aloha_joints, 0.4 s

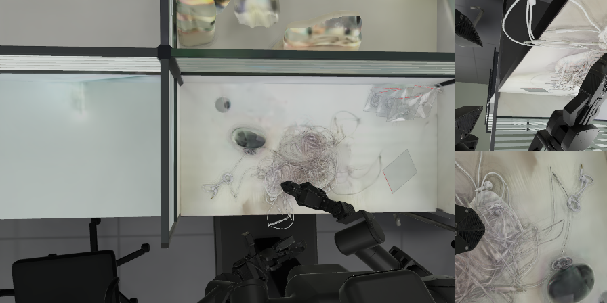R joints 15 -22 44 -136 34 65 45, 232 26 27, 22 54 -81, 92 -38 0, 0. L joints 48 49 -42 -117 77 -1 -22, 30 -16 61, 41 -88 -26, 11 -23 97, 80. Camera 378 314 1162, -2 -6 -100, -1 -100 6
[0.833, 0.852, -0.734, -2.050, 1.350, -0.022, -0.392, 0.74, 0.260, -0.384, 0.770, -2.379, 0.598, 1.134, 0.779, 0.00]

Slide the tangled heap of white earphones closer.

[0.833, 0.852, -0.734, -2.050, 1.350, -0.022, -0.392, 0.75, 0.171, -0.463, 0.798, -2.526, 0.646, 1.288, 0.921, 0.00]
